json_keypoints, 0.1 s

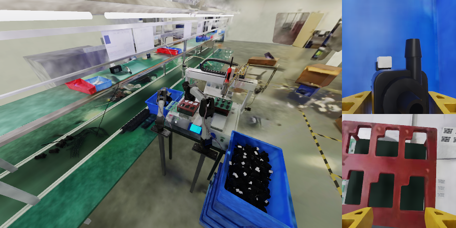R 334 70 393, 60 5 -80, 10 -100 1, 45. L 566 460 116, 53 -18 -83, 2 -98 22, 45. Camera -639 -262 1052, 66 38 -64, 50 -87 0
{"right": {"points": [262.2, 63.6, 488.6, 331.1, 102.1, 392.6, 337.5, 37.4, 393.2]}, "left": {"points": [503.3, 481.5, 215.9, 567.0, 428.4, 123.2, 565.9, 492.2, 109.0]}}

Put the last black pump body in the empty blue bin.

{"right": {"points": [262.2, 63.6, 488.6, 331.2, 101.5, 392.6, 337.4, 38.0, 393.2]}, "left": {"points": [503.8, 471.9, 190.9, 563.0, 425.0, 94.7, 561.6, 470.5, 83.1]}}
